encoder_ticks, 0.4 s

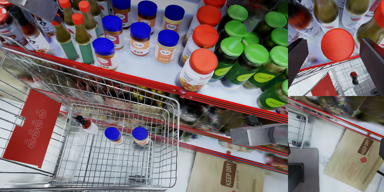R joints 127 -59 -89 -119 42 135 20, 372 -419 -58, 29 0 -96, -1 -100 0, 80. L joints -29 84 26 -57 -120 62 -9, 699 135 178, 39 -26 -88, -59 -81 -2, 45. Camera 255 -39 562, 42 -11 -90, -13 -99 6
3498,1377,1033,690,2526,3582,2277,80,1718,3008,2341,1400,679,2750,1940,45

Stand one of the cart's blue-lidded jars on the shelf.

3497,1375,1030,689,2525,3584,2279,80,1692,2993,2332,1382,673,2770,1936,53
